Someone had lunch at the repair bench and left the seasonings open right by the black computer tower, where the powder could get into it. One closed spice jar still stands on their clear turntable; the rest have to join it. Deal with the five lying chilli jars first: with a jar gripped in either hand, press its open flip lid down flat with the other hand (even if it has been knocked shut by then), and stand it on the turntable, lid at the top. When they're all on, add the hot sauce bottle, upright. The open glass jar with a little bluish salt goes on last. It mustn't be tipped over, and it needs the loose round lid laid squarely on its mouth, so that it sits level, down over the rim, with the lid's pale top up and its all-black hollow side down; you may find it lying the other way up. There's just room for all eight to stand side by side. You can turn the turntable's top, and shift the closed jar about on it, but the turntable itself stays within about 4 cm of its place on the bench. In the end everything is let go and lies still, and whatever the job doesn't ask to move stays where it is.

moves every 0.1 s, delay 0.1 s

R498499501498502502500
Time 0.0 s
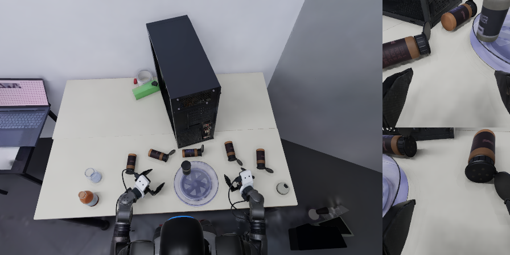C562 R544769332456542580590511543084e557746251 L460764328566533568571502430084e429749249

R497498501496504504500
R493494502491509509500
R490491504488513512500
R487490505485514514500
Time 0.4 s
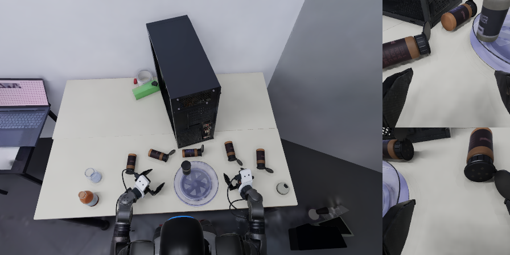C562 R543768333460545580592519535084e556747253 L460764328566533568571502430084e429749249

R486491504484514514500
R485492504484513513500
R484494504484512513500
R486496505486509510500
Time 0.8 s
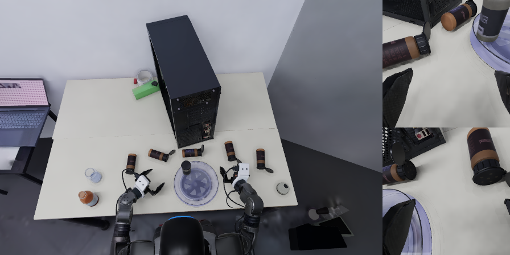C562 R538763337468552579592538513084e550750263 L460764328566533568571502430084e429749249

R488498504488506508500e482498530
R489499504489504506500e492495521
R485497506491502507500
R480493513491501508500
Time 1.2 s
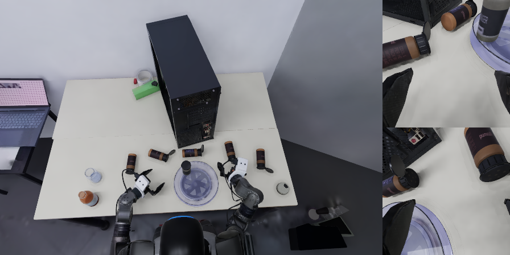C562 R536761339472560574589546496084e542750274 L460764328566533568571502430084e429749249

R478492517490501508500
R469489526485503512492
R462487533480506515492e488471538
R459489529475515519490e479473533
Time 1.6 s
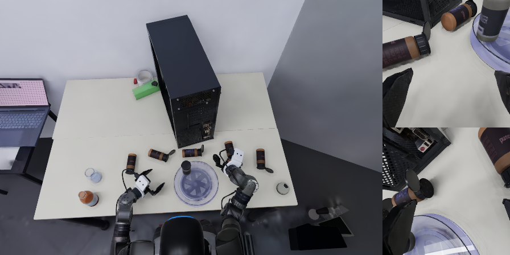C562 R530757346470566569584553487080e538745284 L460764328566533568571502430084e429749249

R461494520472522519494
R467496510477522516493
R480496505482520511495
R487496502488516507493
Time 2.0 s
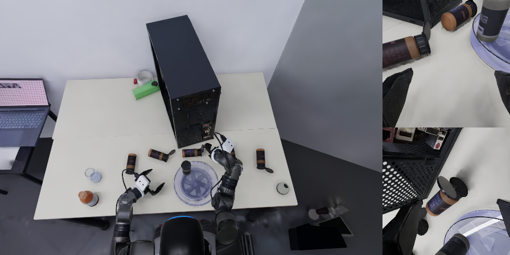C562 R517754354468578554561560448068e529737293 L460764328566533568571502430084e429749249

R487494503491513505495
R483493502493512505493
R480494501492512506495
R479496500491516507500
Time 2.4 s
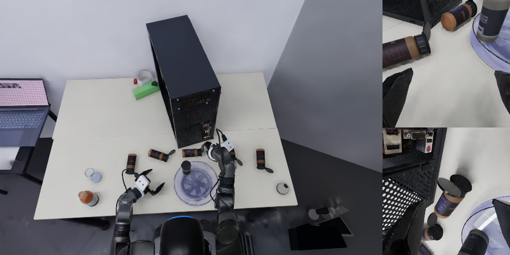C562 R515753355473583549543556429059e530736294 L460764328566533568571502430084e429749249

R477498501489518507500
R476502501488521507500
R477507502488522507500
R481512502491517505500
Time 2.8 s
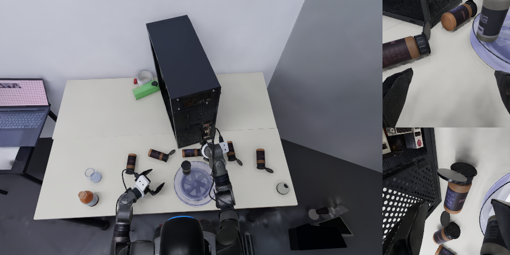C562 R508754355476587543519547414058e530734295 L460764328566533568571502430084e429749249

R487514504496511502500
R495507504500505499500
R496500504e490499500
R497496503502499498500e492499501
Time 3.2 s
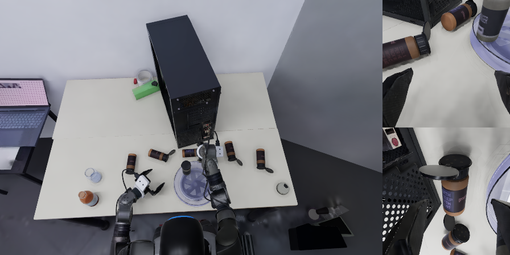C562 R505760356478590539505541409058e525733296 L460764328566533568571502430084e429749249

R497495503502499498500
R500495503502499497500
R497495502502498498500
R497495502
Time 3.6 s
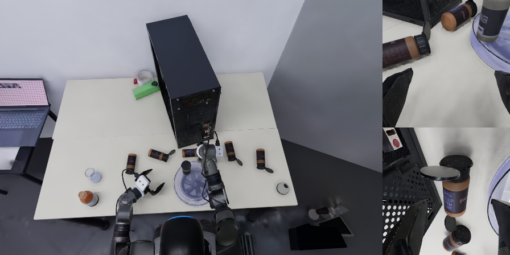C562 R505760356479589539504541409058e524733296 L460764328566533568571502430084e429749249

R498496501
R498497501
hold
hold
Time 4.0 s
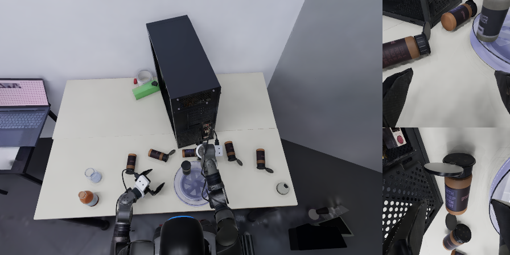C562 R504759356479589540506542409058e524733296 L460764328566533568571502430084e429749249

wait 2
R498508503
R497516505
R495527509
R493534512
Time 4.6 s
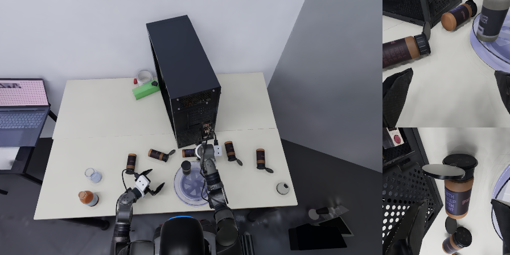C562 R503762358480589541507543410058e523733296 L460764328566533568571502430084e429749249

R493532511e488488506
R495527508e489485507
R498519505
R501513503
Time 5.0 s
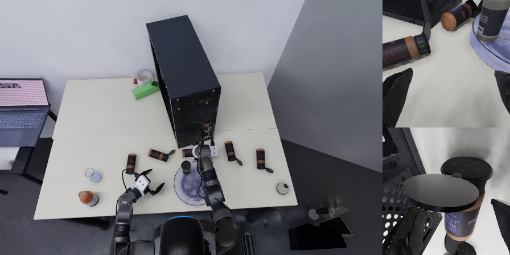C562 R500771361479589541507543410058e520729298 L460764328566533568571502430084e429749249

R500508500
R501504500
R502502499
R502502499
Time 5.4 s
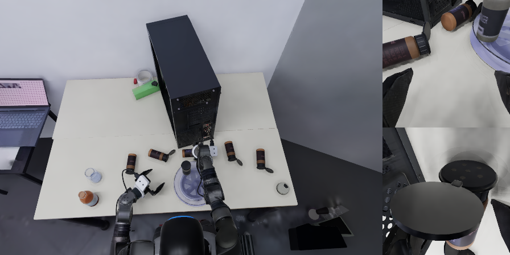C562 R500773362479589541507543410058e519727299 L460764328566533568571502430084e429749249

R502502499
R502502499
R502502499
R501502499
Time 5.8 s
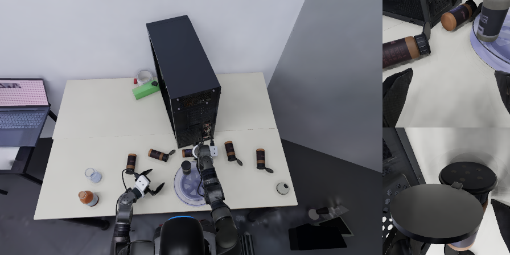C562 R500773362479589541506543410058e519727299 L460764328566533568571502430084e429749249

hold
hold
hold
hold
R500500499499499500460
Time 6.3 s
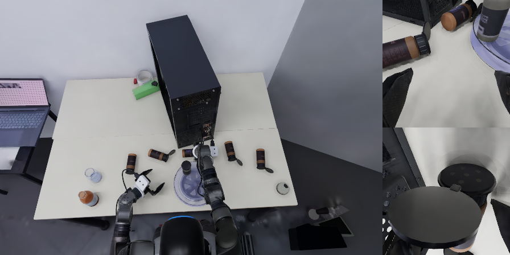C562 R500773362479589541506543410057e519727299 L460764328566533568571502430084e429749249

R500500499499499500460
R500498501500500500460
R500498502501500500461
R500498502501500500461
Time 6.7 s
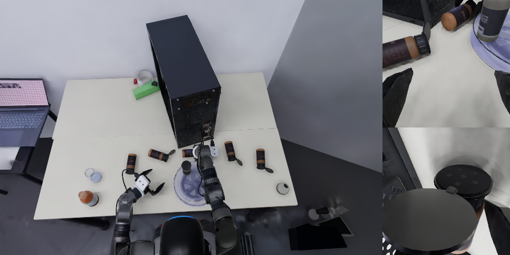C562 R501774361479590539507541409041e519727299 L460764328566533568571502430084e429749249

R500498502501500500461
R500495502
R500491501
R503479501503498499490
R505468501505496499490
R511462501511491496490
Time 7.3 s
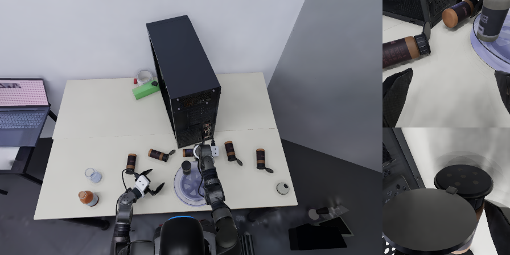C562 R501771361479590539507541409041e520729298 L460764328566533568571502430084e429749249

R517461500515486494490
R525467498521481488490e515524486
R528470497525477485490e518524483
R532474494529479480490
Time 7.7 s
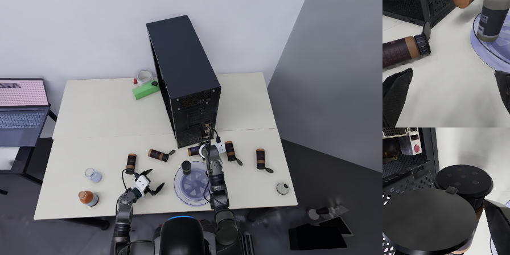C562 R509761360478584550527555421041e526736293 L460764328566533568571502430084e429749249

R534475491530481478490
R527474485532484476490
R522473480532487476490
R518474474532490475490
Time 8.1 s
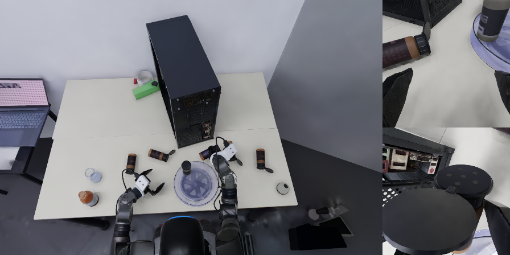C562 R522756355486568572557566450041e536746283 L460764328566533568571502430084e429749249

R519474471531493474490
R520479470528493470490
R521483471525493467490
R522491474520491465490
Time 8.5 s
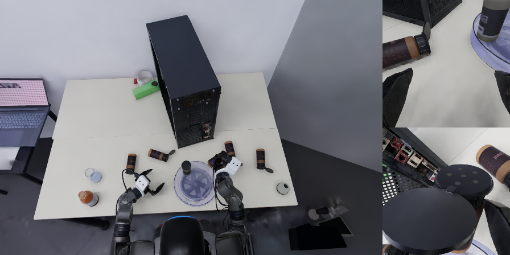C562 R529752344495543590581555478041e544752265 L460764328566533568571502430084e429749249

R523497476516491464490
R524505479513492464490e515491456
R523510481512492465490
R519515487509495473490
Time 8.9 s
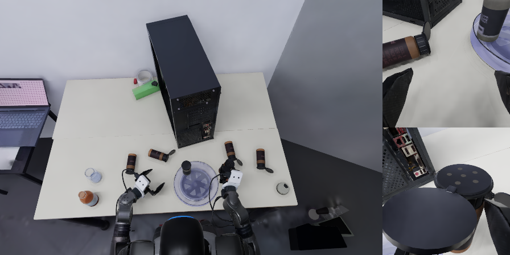C562 R537755335498528596598519497041e552750249 L460764328566533568571502430084e429749249

R516518491507498481490
R509514495505500490490
R508509496503501495490
R506503497
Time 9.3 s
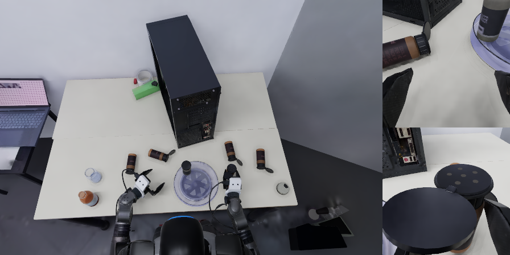C562 R540761333498521598600499502041e552749243 L460764328566533568571502430084e429749249

R506501497
R506500497
R506500497
R506500497
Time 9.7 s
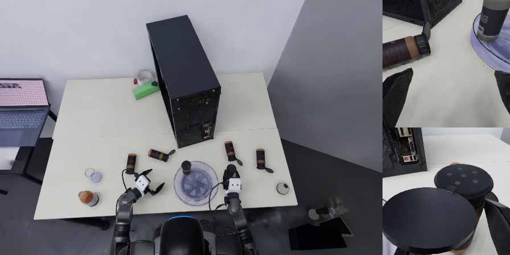C562 R540762333498520598600498503041e552749243 L460764328566533568571502430084e429749249

R506499497
R505499498
R504499499
R502499499
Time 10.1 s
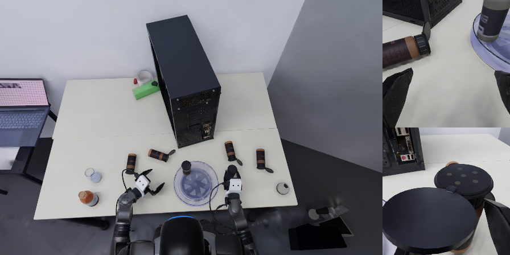C562 R541762332499520598600498502041e552749242 L460764328566533568571502430084e429749249

hold
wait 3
R500502500
R500504501499499500490
R500506501
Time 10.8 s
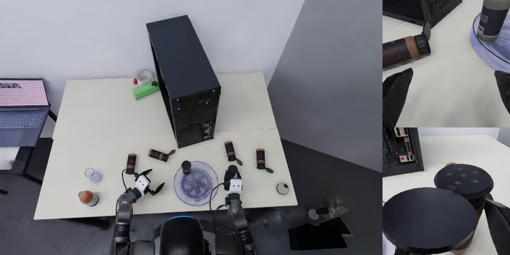C562 R542762332499520598600498501041e551749242 L460764328566533568571502430084e429749249

R500507501
R500505500499500500525
R499503500500500500525
R498502500499499500521
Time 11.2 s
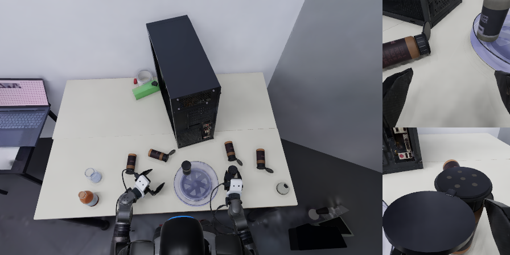C562 R542763332499520598600498501052e551749242 L460764328566533568571502430084e429749249

R498504500
R499505500
R499504500
R499504500
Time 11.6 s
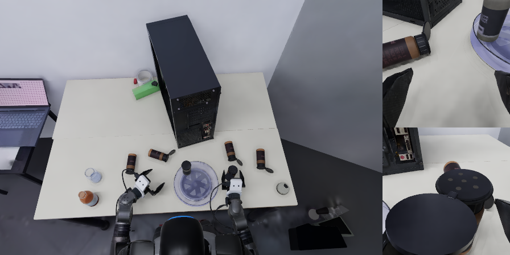C562 R542763332499520598600497502065e551749242 L460764328566533568571502430084e429749249

R499504500
R500502500
R500502500499496500500
R500501500499491500500
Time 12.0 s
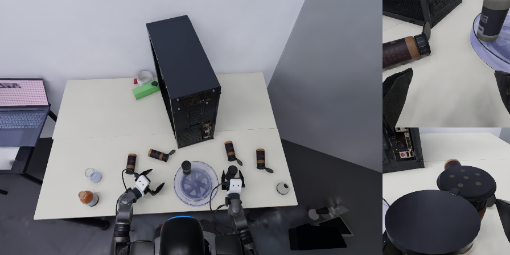C562 R542764332497521598600497503065e552749242 L460764328566533568571502430084e429749249

R500502500498482500500
R500502500497475500500
R501503500495471499500
R501502500493470499500
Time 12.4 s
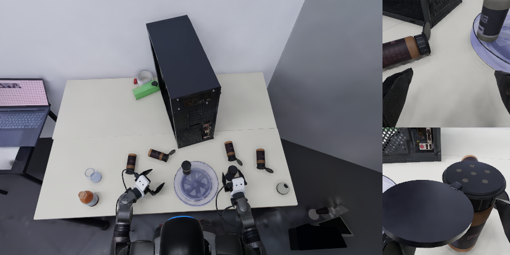C562 R540765332473525593596497528065e558745244 L460764328566533568571502430084e429749249

R502501500492469497500
R502501500490469496500
R503502499488470493500
R503505498487471491500
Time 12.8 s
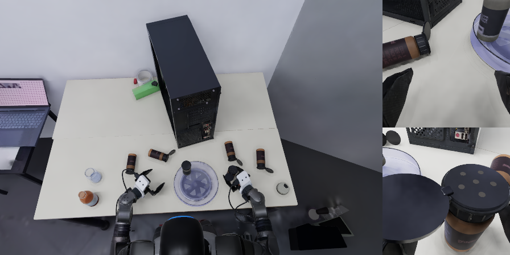C562 R540765332441536572576497564065e565738253 L460764328566533568571502430084e429749249

R504506497487474489500
R505507497487477487500
R505506496490484489500
R506505497493490492500
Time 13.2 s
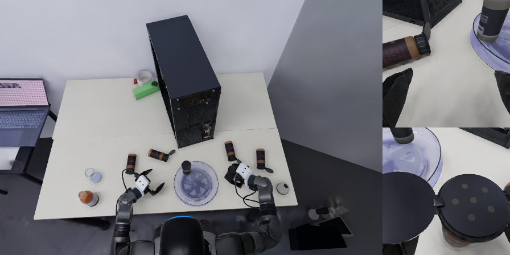C562 R540765331427553544551498586065e567732265 L460764328566533568571502430084e429749249

R505503498496496496500
R505499501
R505498502
R505496504
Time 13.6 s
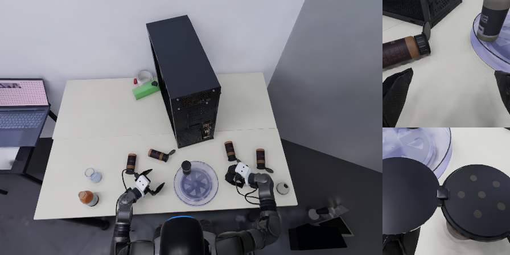C562 R540767330427559535544501590065e567731268 L460764328566533568571502430084e429749249

R505496504
R504495504
R503496503
R502497503
